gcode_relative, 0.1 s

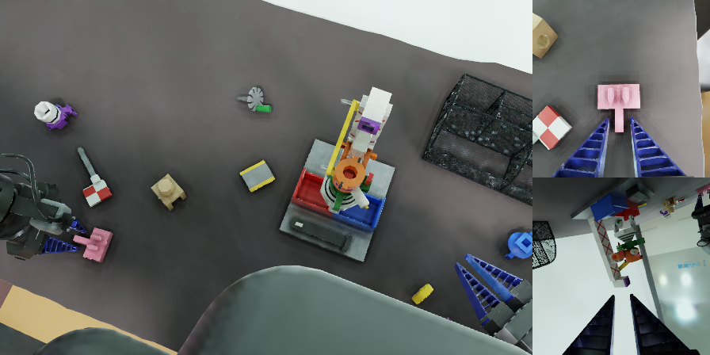R 325 -191 170, 49 85 -17, -82 52 25, 22. L 178 388 15, 6 -57 -82, -100 -10 0, 29. Camera 114 21 892, 30 12 -95, 36 -93 0

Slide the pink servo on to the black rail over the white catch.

T2 G91 G1 X0.0 Y-0.4 Z-0.3 A0.0 B0.0 C0.0 S0.0
